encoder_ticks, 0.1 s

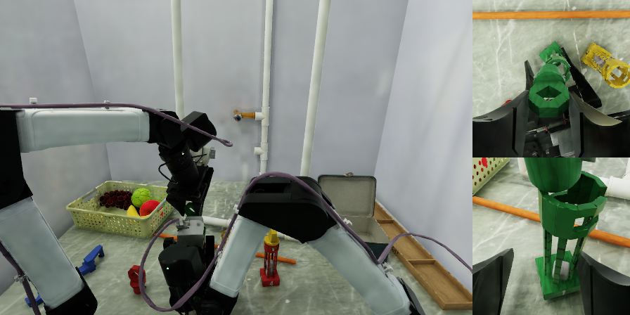R joints 80 134 63 59 74 11, 237 122 43, 99 11 -5, 11 -99 -1, 64. L joints -45 80 73 -58 -13 -27, 231 116 175, 46 -13 -88, -25 -97 2, 38. Camera -321 -11 520, 94 3 -35, 3 -100 0
2960,3570,2769,2721,2888,2174,64,1538,2958,2873,1391,1905,1745,38

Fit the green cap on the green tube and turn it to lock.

2960,3570,2769,2721,2889,2174,64,1525,2970,2883,1386,1888,1709,0
